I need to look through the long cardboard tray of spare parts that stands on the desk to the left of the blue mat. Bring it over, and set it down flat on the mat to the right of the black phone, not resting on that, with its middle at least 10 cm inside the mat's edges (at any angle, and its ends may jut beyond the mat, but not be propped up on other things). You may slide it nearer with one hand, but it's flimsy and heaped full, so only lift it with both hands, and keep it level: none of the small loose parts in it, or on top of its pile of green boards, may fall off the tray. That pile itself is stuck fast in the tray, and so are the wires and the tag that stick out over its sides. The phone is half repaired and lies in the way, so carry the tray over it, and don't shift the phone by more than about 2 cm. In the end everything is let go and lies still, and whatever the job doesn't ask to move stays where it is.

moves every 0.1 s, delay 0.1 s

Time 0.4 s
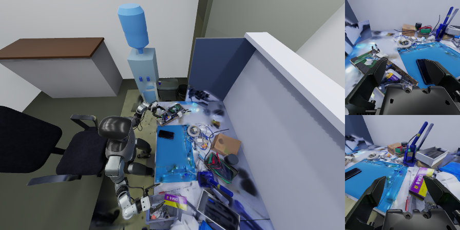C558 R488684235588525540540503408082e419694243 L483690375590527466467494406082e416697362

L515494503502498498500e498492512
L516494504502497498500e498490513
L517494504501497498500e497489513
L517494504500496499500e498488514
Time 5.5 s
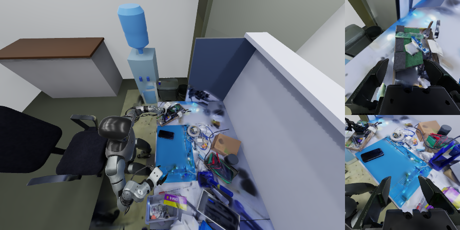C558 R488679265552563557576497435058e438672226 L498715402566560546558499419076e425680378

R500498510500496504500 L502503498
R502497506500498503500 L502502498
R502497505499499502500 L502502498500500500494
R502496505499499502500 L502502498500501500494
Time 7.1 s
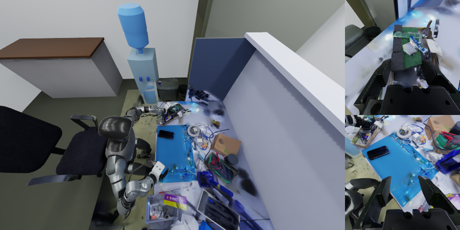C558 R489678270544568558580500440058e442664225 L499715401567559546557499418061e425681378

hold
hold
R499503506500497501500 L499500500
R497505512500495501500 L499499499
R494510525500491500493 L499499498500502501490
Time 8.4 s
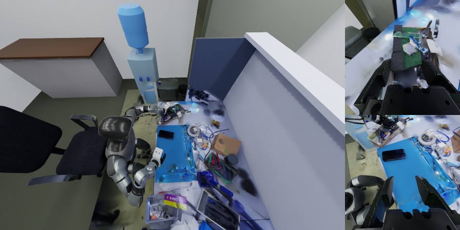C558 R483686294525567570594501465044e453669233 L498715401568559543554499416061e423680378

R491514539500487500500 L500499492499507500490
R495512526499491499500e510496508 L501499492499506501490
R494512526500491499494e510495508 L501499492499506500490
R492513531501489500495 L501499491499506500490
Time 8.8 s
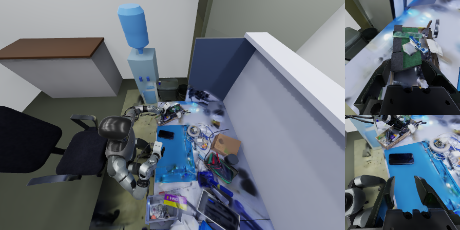C558 R481690305517567572597500477038e457671239 L497716400570559540550500414061e422679379

R489514541502486500500 L500499490499507500490
R495511527500491499500 L501499491499506500490
R495512526499491499494 L501499491499506500490
R493512531500489499494 L501499491499506500490
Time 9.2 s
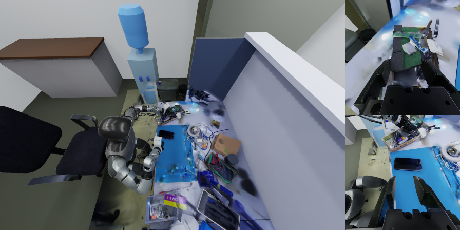C558 R477695316506566575600502490034e461672245 L497716399571559537547500412061e421678379

R492513538501486499500 L500499490499507500490
R495511526500490499500 L500499491499506500490
R495511527500491499495 L500498491499506500490
R492511531500490499495 L500498491499506500490
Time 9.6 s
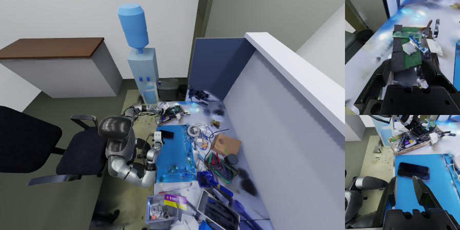C558 R475699327496565576600502503029e464672253 L496716398573559534543500410061e420677379

R490512538501488498500 L500498490499507500490
R494510526500492498500 L501498491500506499490
R493511526501493498500 L501498491500505499490
R490511530501492499500 L502497492500505499490
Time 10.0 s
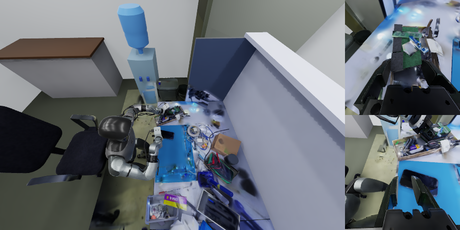C558 R472703338488565575599502514026e466673262 L496716396574560531538500408061e419677380

R487512536501491499500 L501498493499505499490
R488513536500492498500 L500498493499505500490
R487513533500493498500 L500498493499505500490
R490510526500495498500 L500498493499504500490
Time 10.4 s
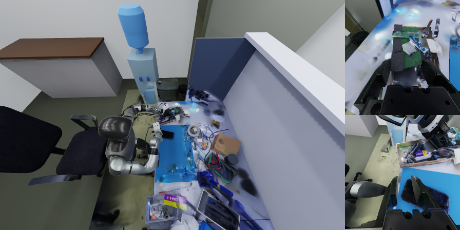C558 R466708351480564574597502524026e465674272 L495716396575560528535500406061e418676380

R491508522501496498500 L501498494499504499490
R491506520501496498500 L501498494499503499490
R491505518501496499500 L501498495
R494503513501497499500 L501497495
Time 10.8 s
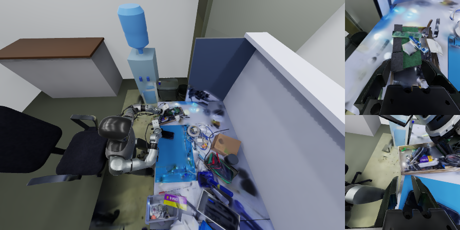C558 R464711357479565573596502526026e464675279 L495716395576560527534499406061e418676380

R494502511 L501498496
R494501510501497498500 L502498496
R493500510501497499500 L502498498
R494500509501497499500 L502498498
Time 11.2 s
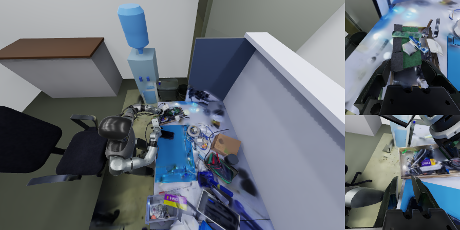C558 R462713361478564573596502528026e462675283 L495716395576560526533499406061e418676380

R494499509501497499500 L502498498
R494499508501497498500 L502498499
R493499508501497499500 L501498500
R494499506 L501498500
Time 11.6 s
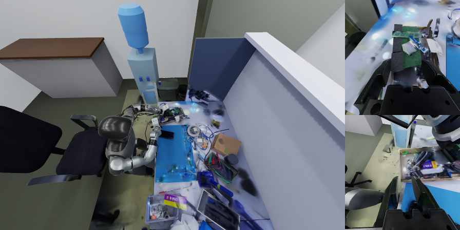C558 R461714363477564573596502529026e461675285 L495716394576560525532499405061e418676380

R495498505
R496497503 L501498500
R495497503 L501498501
R495496503 L501498501
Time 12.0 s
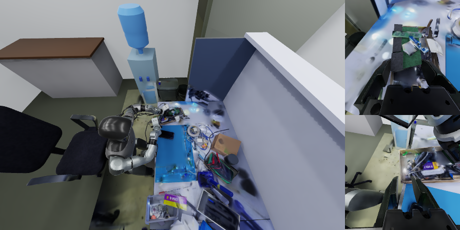C558 R461714363477564573596502529026e461675285 L495716394576560525532499405061e418676380

R495496503
R496497502
R497498502
R498499501
hold
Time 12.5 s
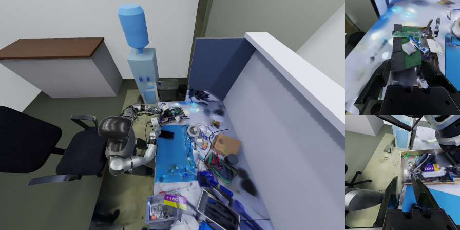C558 R460713364476564573595501531026e461675286 L495716394576560525532499405061e418676380

hold
hold
R496507506
R492512511
R495513509
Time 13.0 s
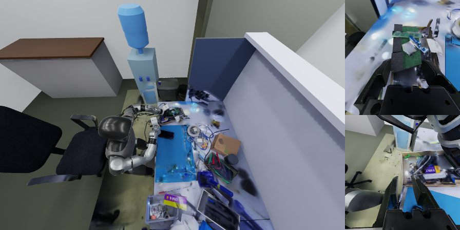C558 R459714365475564573595501532026e460675287 L495716394576560525532499405061e418676380

R499514507
R499513508
R498513508
R501513504
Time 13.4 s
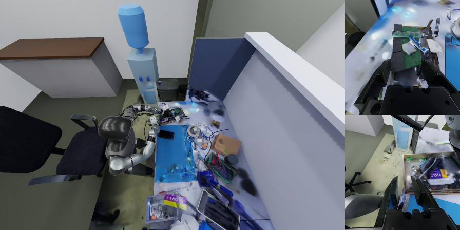C558 R457718370476563573595500531026e457675291 L495716394576560525532499405061e418676380

R501512502
R500511502
R499509501
R499509501
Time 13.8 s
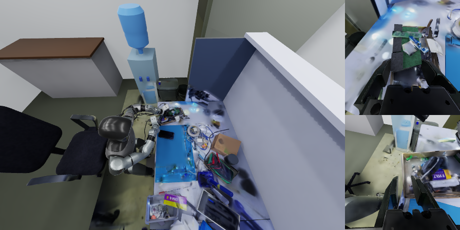C558 R457720371476564573595500531026e454675294 L495716394576560525532499405061e418676380

R499510501
R499509500499500500491
R500508498499500500491
R500507497498500500477
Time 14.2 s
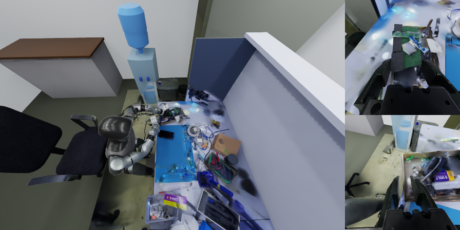C558 R457722372476563574595500531020e453675295 L495716394576560525532499405061e418676380

R499504498499500500481
R499503499499501500494
R499503499499500500493
R499503499499500501493
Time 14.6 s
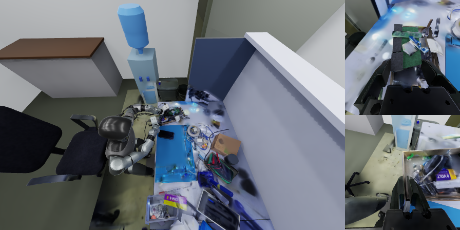C558 R457722371476564573595500531007e453675296 L495715394576560525532499405061e418676380

R499503499
R499503498
R500503498
R500502498
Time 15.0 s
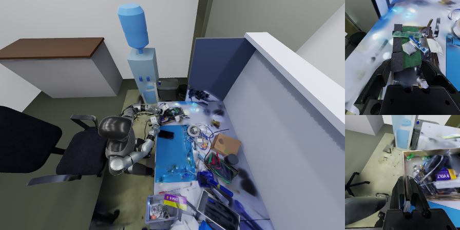C558 R457722372476563573595500532007e453675296 L495716394576560526532499405061e418676380

R500502498
R500502499
R500502499
R500502499
R500498499 L500496499
R500493499 L500493499
R500483499 L500484499
R500475500 L501477501
R500471499 L501472499501501500490
